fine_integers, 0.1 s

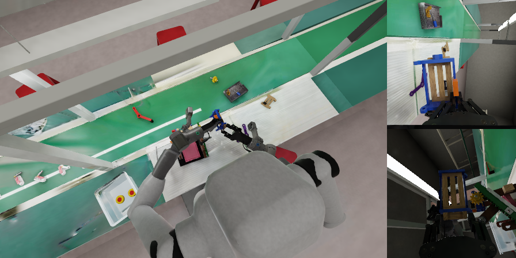R 281 -170 181, 81 57 12, -12 36 -93, 52. L 324 -160 208, 10 -92 -37, 10 -36 93, 4. Camera 129 95 1014, 26 -13 -96, -45 -89 0
28084,-17006,18089,-11583,9053,-4802,5216,32384,-15967,20840,19429,1663,341,393

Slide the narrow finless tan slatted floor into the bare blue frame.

27390,-17510,17982,-11587,9050,-4799,5860,32384,-15967,20839,19422,1667,344,0
